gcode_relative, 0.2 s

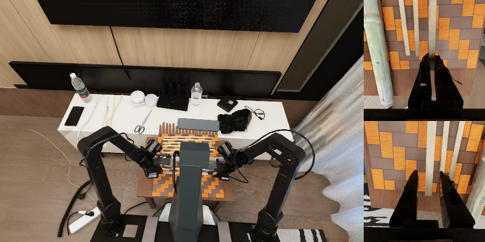R 199 -130 84, -2 39 -92, 100 9 1, 22. L 187 145 86, 1 -38 -93, -100 -2 0, 7. Camera -147 26 1049, 56 3 -83, 6 -100 1

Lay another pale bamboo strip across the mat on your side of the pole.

T1 G91 G1 X-0.3 Y0.1 Z-0.5 A0.0 B0.0 C0.0 S21.7
T2 G91 G1 X0.0 Y0.0 Z0.0 A0.0 B0.0 C0.0 S0.0
